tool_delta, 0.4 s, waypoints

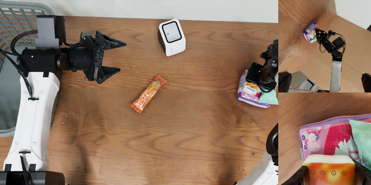R 455 821 370, 12 95 28, 90 1 -43, 44. L -51 564 318, 85 44 29, 23 -81 53, 79. Camera 888, 1 93 36, 100 -1 0

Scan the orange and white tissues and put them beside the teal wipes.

R499501504499499500495 L500500500500500500501
